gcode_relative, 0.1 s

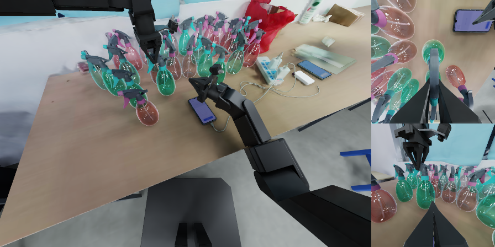R 609 1 132, 59 81 4, 81 -59 0, 0. L 651 145 196, -2 -1 -100, -91 -42 2, 12. Base. Camera 219 26 452, 50 0 -86, -1 -100 0

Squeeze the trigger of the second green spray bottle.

T2 G91 G1 X5.5 Y11.3 Z1.2 A0.1 B-1.0 C-2.0 S0.0
